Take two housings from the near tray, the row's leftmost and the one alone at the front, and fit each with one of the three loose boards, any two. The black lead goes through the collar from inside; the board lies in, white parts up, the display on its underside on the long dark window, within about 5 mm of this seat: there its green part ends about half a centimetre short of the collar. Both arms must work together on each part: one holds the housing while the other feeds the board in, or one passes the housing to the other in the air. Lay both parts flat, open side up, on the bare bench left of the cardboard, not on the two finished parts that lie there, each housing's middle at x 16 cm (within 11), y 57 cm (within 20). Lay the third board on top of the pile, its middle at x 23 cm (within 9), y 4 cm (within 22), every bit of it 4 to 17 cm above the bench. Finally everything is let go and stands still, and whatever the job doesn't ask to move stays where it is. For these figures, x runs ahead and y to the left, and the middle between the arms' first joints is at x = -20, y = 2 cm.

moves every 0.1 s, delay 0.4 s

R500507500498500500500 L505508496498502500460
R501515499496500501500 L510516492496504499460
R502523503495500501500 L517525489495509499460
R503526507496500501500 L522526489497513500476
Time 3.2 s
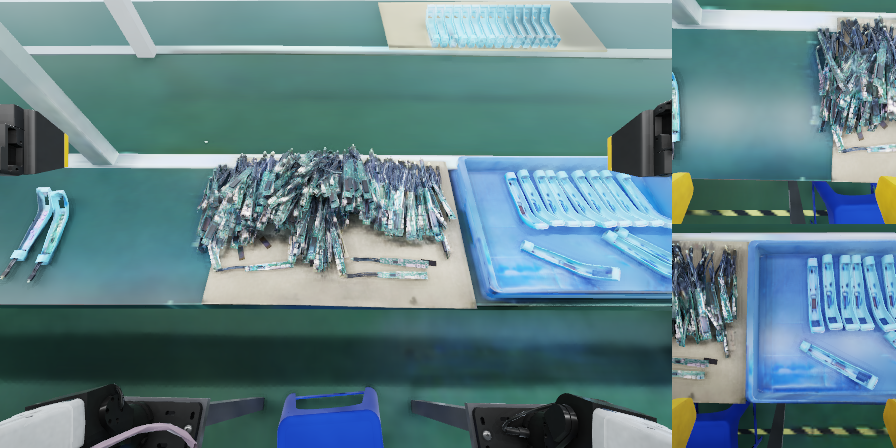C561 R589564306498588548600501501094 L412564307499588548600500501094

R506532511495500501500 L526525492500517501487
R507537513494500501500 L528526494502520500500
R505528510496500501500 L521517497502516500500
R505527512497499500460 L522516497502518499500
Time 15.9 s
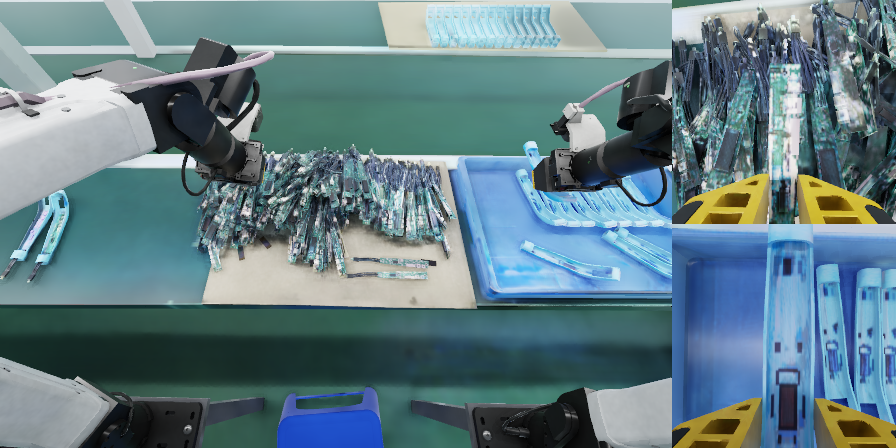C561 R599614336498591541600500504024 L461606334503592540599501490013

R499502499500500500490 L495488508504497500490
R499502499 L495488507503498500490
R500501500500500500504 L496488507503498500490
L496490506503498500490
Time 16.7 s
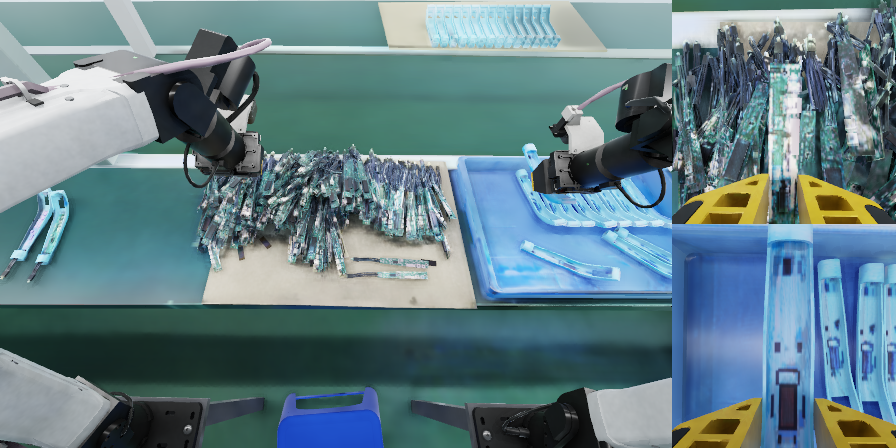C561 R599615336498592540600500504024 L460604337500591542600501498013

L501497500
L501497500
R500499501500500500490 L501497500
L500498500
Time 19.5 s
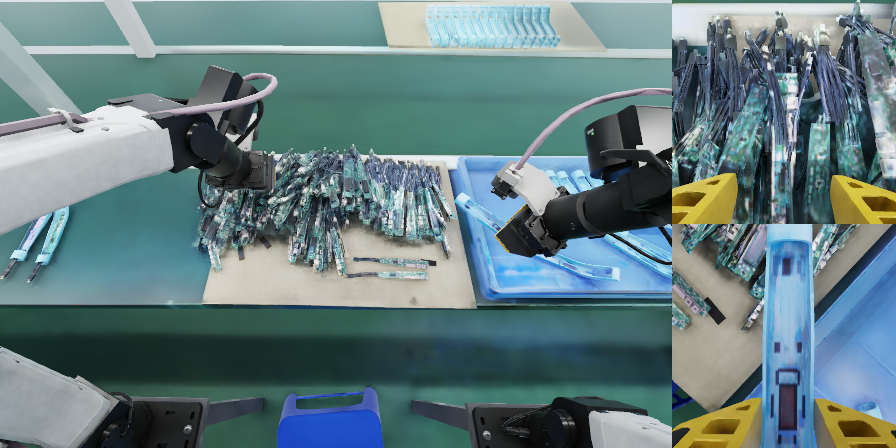C561 R569611307475592529571497570024 L459614338500589545600500499056

R474506481498481503500 L505500462502519501500
R470507481498479502490 L508500461505523499500
R466508481498477502504 L511500461507526498500
R465509482497477502500 L512498463509527497500
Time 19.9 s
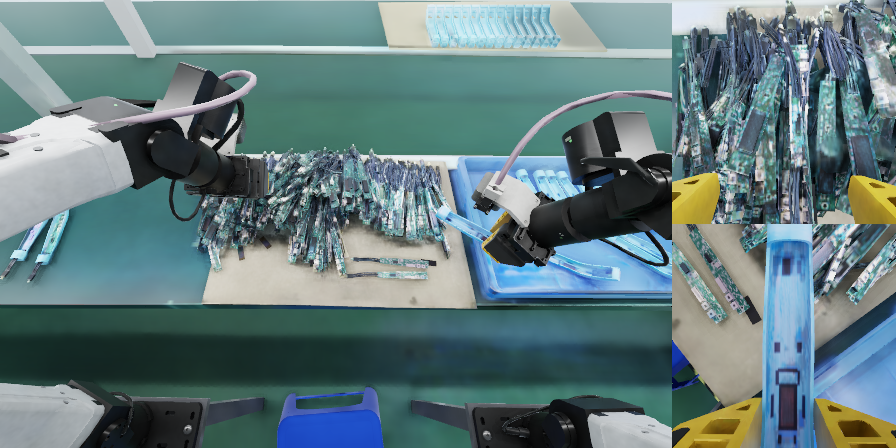C561 R562611303470592524558498581024 L456608329502588547600500496066

R466511485496478502500 L513499464509528497500
R465511489496479502490 L514500464508529497500
R464509493497479502490 L515501464508530496500
R463505497499479503504 L516502464508530496500
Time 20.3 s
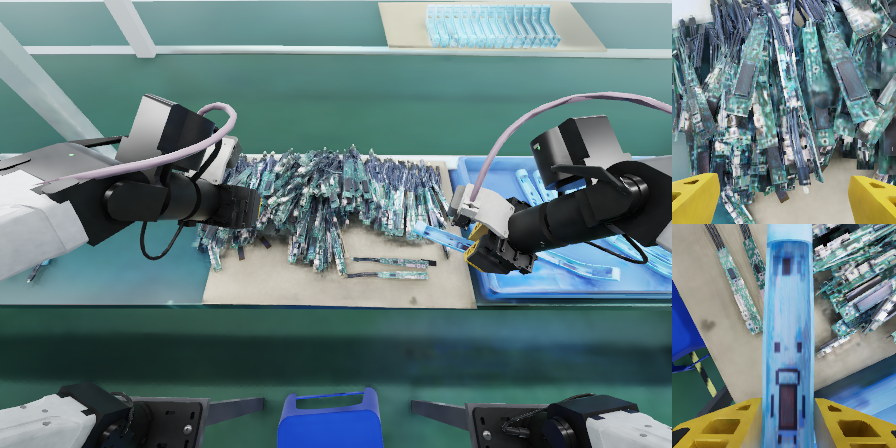C561 R553612299466592518541497591024 L455607319511585552598501479066

R463504499500479503500 L518505463507531495500
R463504500500479504500 L521508462506531495500
R464504500500480504500 L526514461504532495500
R466503500500481504500 L529519461502533495500
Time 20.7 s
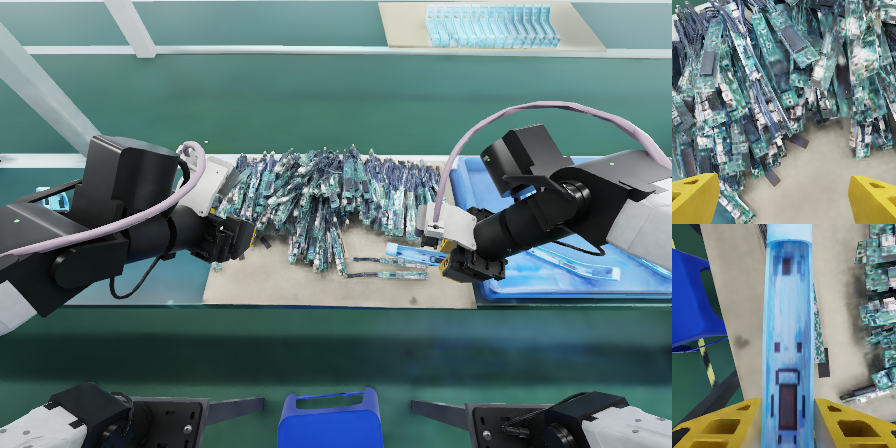C561 R541615296465594506518500598023 L458606307529577557589501454066

R470503500500483504500 L532524464500532494500
R473503500500485504500 L536527465498532494500
R477503500500487504500 L539527469498532493500
R478503499500488504500 L541529473497531492500
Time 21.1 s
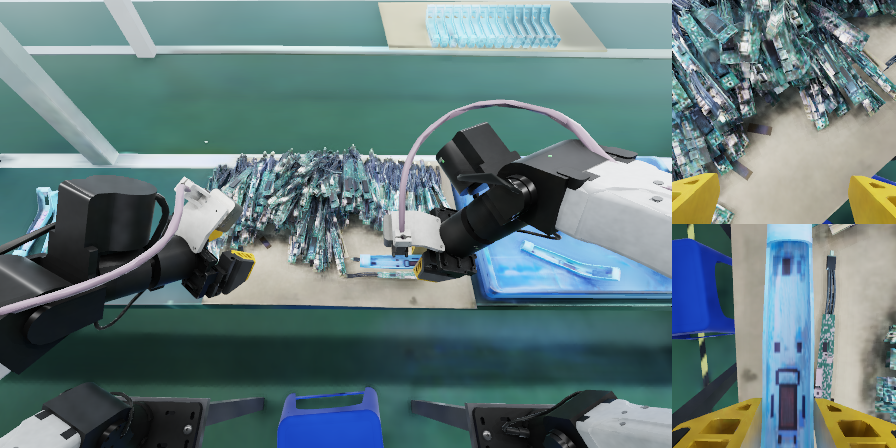C561 R532617295465594499500501600024 L461608299545573552576500435066

R480502499500489504500 L544522478499530490500
R482503499499490504500 L546515481501530489500
R486502500499493504500 L533509482500523491500
R489502499499495503500 L529504482501519493500
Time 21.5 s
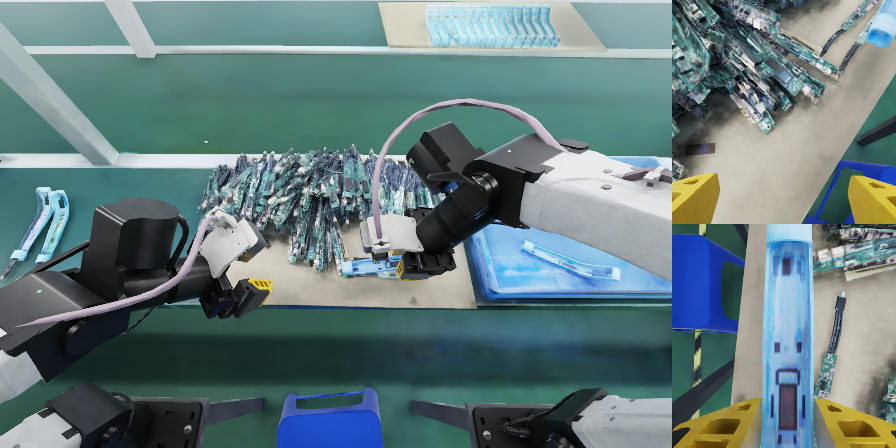C561 R525618296465593495486500599024 L473616293563568537553497415066

R490502498499495503500 L529498486503516493500
R490502499499496503500 L530498487503514493500
R491502500499496503500 L526498489502512494500
R492502500499497503500 L522496491502510495500
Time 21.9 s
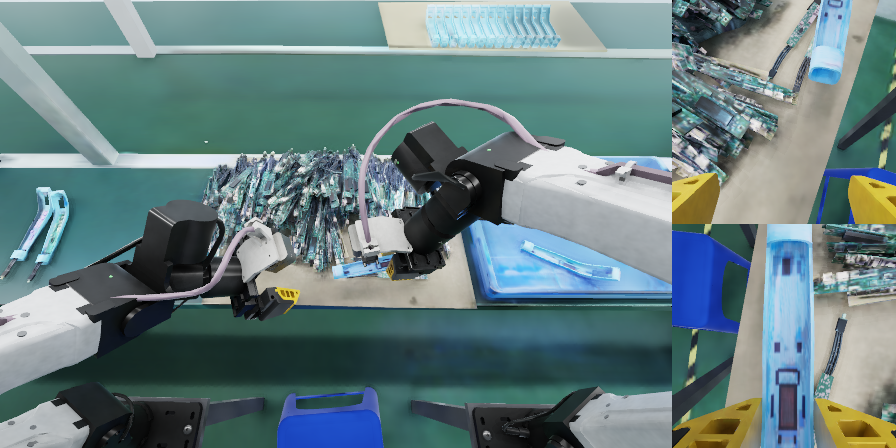C561 R522618295465593493480499598024 L484619292575561525535496406066

R492502500499497503500 L517496492501508496500
R492502500499497503500 L516494495501506496500
R492502500498497503500 L516493498501505496500
R492502500498498503500 L516494499501504497500
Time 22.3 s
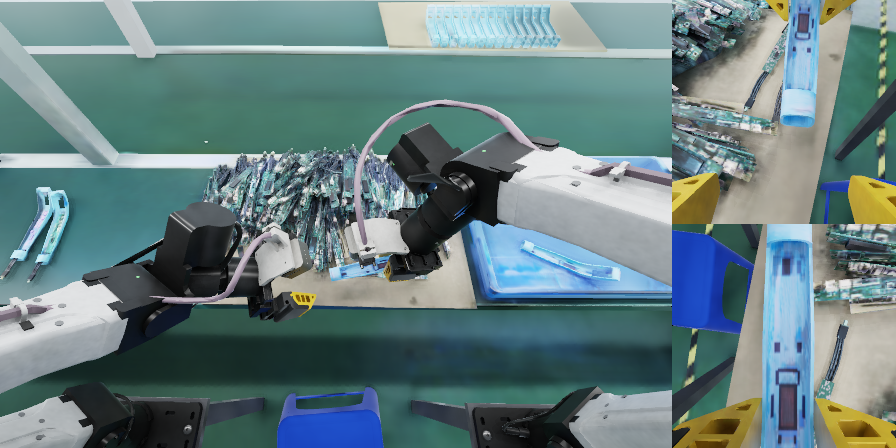C561 R521618295465593493479499598024 L490619291579557521527498404066

R492502500499498503500 L515494500500503497500
R492502499499498503500 L514495501501502497500
R492502499498498503500 L513495501
R494503499498499502500 L510496499
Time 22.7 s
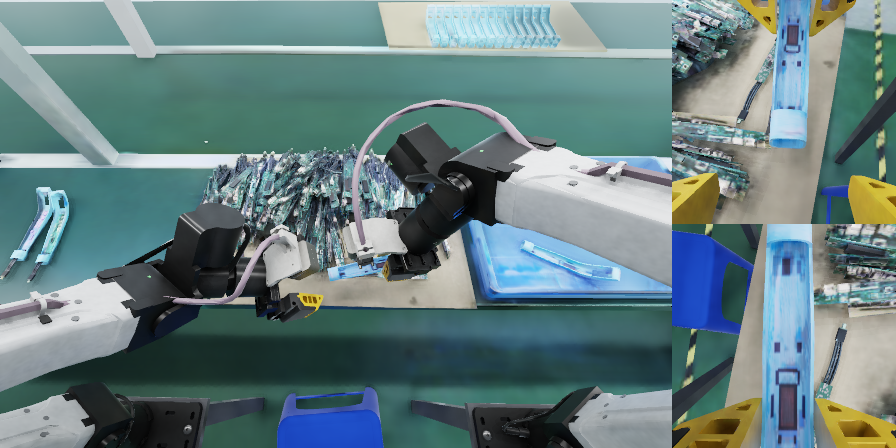C561 R520618295465593493479499598024 L493619291581555520524499403066

R494503500498499503500 L508496498
R494502500498499503500 L507496498
R495503499498499502500 L507496498
R496502499498499502500 L507496498
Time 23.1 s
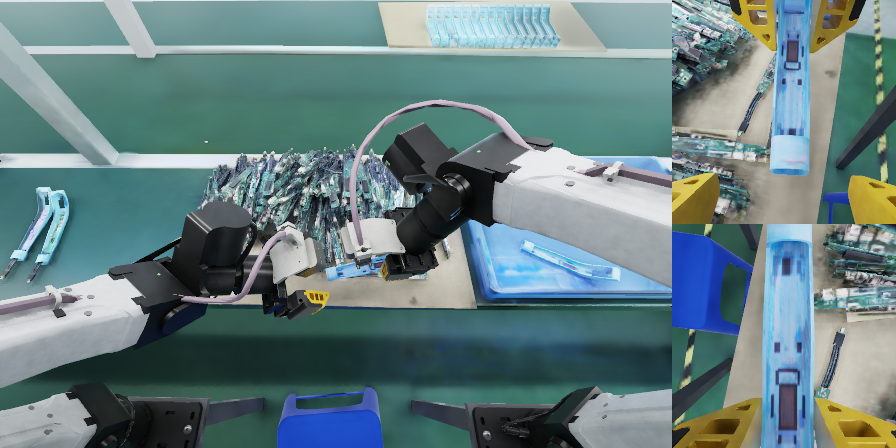C561 R519618295464593493478498598024 L495619292582554520524499403066

R496500499 L506497498
R497499500 L504498498
L502499498
L501499498
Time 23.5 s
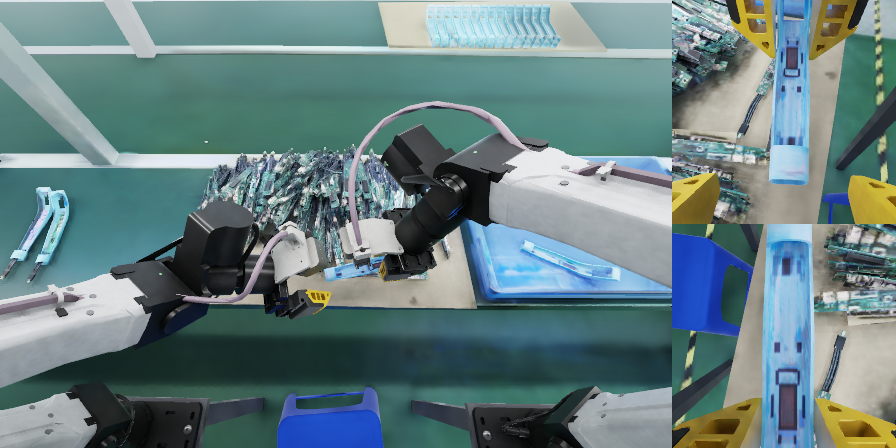C561 R519619295464593492478499597024 L496618292582554520524499403066

L501499498
L501499498
hold
hold
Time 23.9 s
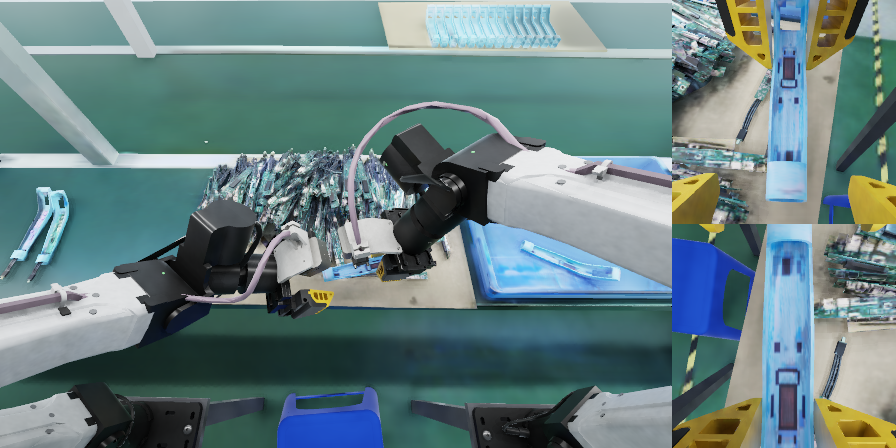C561 R518619295462592492477500597024 L497618292582553520523500403066

hold
hold
L500505498499500501480
L499509497498500501480
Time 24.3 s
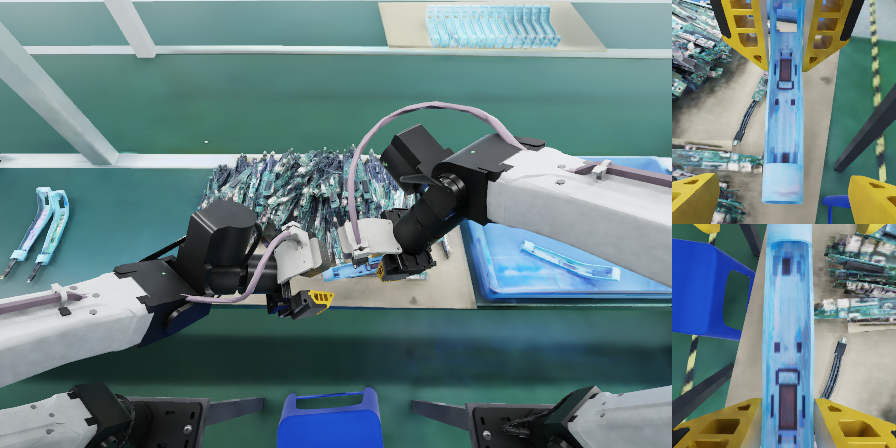C561 R518619295462592491477500597024 L497618291583553519522499403066

L499513496497500502491
L497512496497500502500
L500504499500500499500
L503495503504499496500
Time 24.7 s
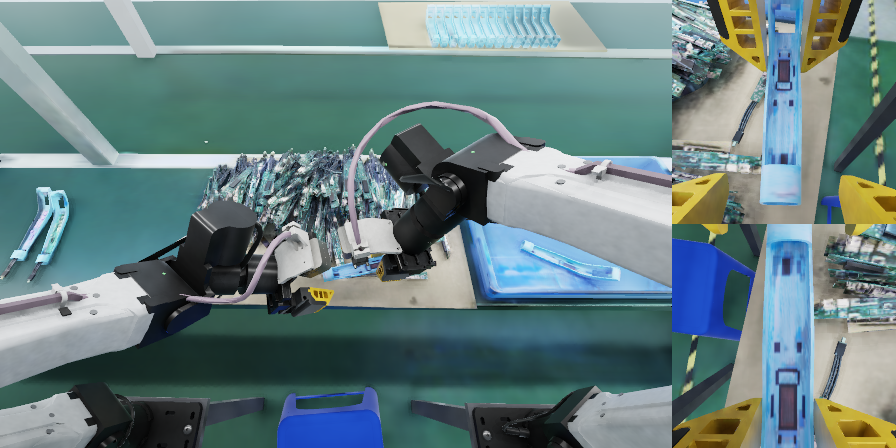C561 R518619295462592491477500597024 L498618291583553518522499402046

L501498501502499497500
L497505497
L495509495497499502500
L495509495498500502500
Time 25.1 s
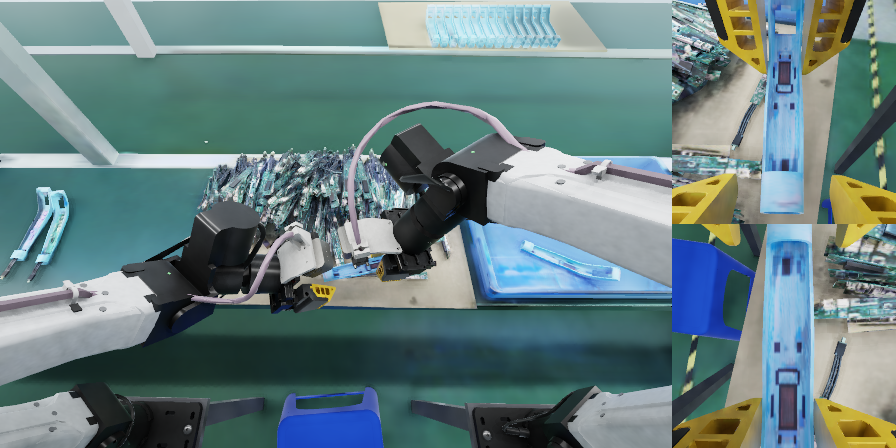C561 R518619295462592491477500597024 L499618292584551519522500402046

L495509496498500502500
L495509495498500502500
L495509496
L496508496
